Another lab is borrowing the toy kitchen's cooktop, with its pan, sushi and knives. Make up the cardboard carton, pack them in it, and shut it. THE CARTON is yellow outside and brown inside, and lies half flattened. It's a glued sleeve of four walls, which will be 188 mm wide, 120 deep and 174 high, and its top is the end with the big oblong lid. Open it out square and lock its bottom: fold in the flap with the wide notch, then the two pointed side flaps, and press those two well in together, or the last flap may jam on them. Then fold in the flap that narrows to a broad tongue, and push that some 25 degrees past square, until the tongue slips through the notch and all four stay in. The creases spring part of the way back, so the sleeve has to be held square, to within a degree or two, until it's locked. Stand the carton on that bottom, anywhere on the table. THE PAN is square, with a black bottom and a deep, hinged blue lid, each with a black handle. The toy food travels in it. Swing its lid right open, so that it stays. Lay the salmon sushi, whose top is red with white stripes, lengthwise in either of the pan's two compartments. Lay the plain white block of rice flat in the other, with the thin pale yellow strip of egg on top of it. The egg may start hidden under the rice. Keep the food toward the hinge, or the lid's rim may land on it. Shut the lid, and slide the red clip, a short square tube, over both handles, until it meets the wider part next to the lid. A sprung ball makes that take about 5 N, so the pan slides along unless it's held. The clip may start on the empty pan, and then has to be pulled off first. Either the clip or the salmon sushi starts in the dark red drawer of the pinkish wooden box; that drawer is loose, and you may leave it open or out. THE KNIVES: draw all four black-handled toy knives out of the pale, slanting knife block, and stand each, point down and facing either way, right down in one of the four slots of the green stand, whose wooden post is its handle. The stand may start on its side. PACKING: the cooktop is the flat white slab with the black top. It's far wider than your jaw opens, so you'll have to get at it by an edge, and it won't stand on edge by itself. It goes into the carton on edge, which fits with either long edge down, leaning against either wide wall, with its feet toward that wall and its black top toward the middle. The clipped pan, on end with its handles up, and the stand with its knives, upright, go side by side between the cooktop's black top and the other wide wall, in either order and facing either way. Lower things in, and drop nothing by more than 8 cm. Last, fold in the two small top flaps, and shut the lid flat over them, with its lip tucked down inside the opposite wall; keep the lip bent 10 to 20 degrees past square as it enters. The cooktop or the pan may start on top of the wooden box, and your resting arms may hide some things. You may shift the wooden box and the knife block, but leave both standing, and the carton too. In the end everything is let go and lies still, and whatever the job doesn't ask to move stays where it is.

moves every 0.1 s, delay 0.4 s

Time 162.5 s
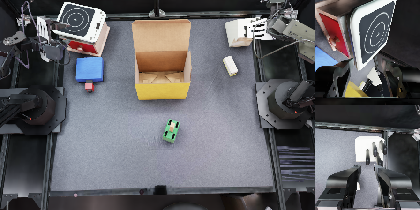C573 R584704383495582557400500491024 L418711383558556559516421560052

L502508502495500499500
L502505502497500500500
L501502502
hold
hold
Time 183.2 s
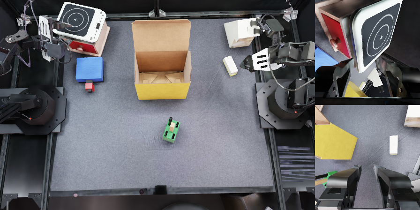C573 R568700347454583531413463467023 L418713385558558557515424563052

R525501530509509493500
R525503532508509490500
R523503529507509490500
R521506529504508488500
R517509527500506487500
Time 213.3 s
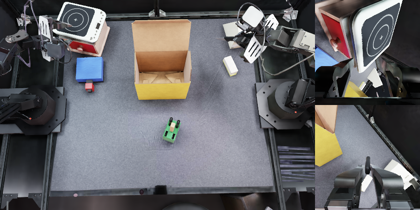C573 R559692365451572548445517418009 L418713385558558557515424563052

R494497462506476502492
R495497463506476502492
R495497463505477502492
R495497463505477502492
R496497463505477501492
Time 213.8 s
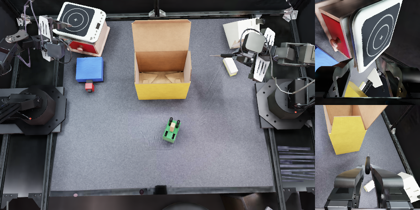C573 R557692349437569535476526406009 L418713385558558557515424563052

R496498462505476501492
R496497463505476501492
R496498462505477500492
R495498462506478499492
R494499461507477498492
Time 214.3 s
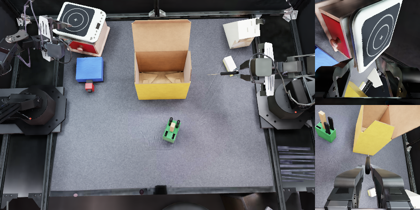C573 R557693333428568518509534406009 L418713385558558557515424563052

R492498460508477497492
R489496460508479497492
R484495458509480496492
R480495458510481495492
R474495460511484495492
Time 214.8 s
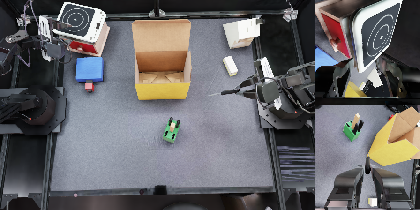C573 R557695318428570500541542419009 L418713385558558557515424563052

R470496462511487496492
R473494469509490498492
R470495471508492498492
R465494472508493498492
R461495471509493498492
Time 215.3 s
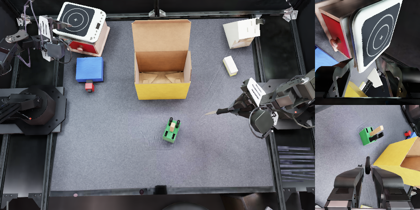C573 R552698303437578495565549441009 L418713385558558557515424563052

R472492478505495500492
R472494479505496501492
R467496477506495501492
R464497475506494501492
R471495479504495501492
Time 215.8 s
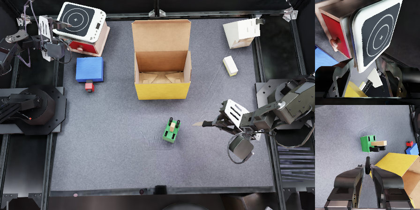C573 R540700294444583503574552458009 L418713385558558557515424563052

R479498484503497501492
R484502487503497500492
R487504489502497500492
R489500490501498501492
R489498490500498502492
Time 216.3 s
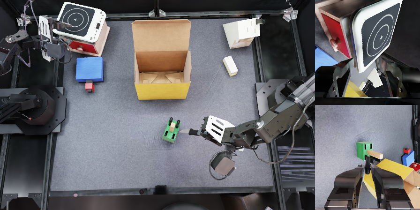C573 R529703287446584510578554468009 L418713385558558557515424563052

R491497490500498502492
R490495490499498502492
R490494491500498502492
R491495491
R492494491499499502492
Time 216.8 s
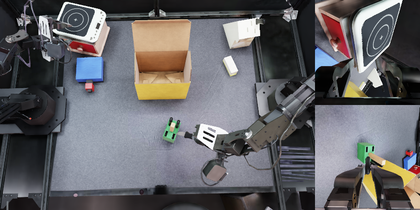C573 R526709286450585514581552474009 L418713385558558557515424563052

R493490491498499503492
R494489492498499503492
R494487493497499504492
R494488493497499504492
R494488493497499504492
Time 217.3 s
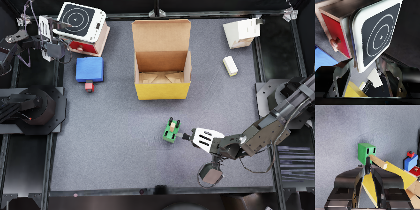C573 R525712285452586517583551476009 L418713385558558557515424563052

R495490494497499503492
R498492496498500502492
R499494497
R500496498
R501498498
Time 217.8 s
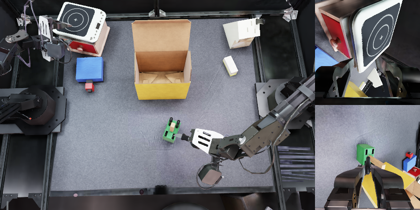C573 R524711284451585516582552476009 L418713385558558557515424563052

R501499498
hold
hold
hold
hold
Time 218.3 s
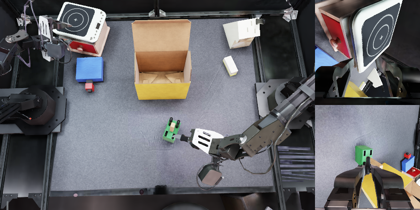C573 R523709283449585515581553476009 L418713385558558557515424563052

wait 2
R493499504495500495492
R485498506491500490492
R478497512488501487492
R477499513487502485492
R478500511486502484492
R478499509486502484492
R479499508486502484492
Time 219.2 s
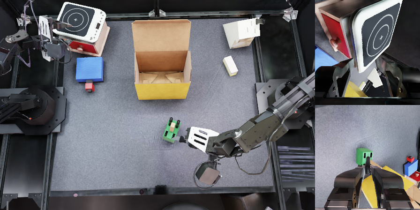C573 R521708283455589508585545474009 L418713385558558557515424563052

R479499509486501484492
R479499511486501484492
R480498512486501485492
R487499509491501490492
R496500510495500494492
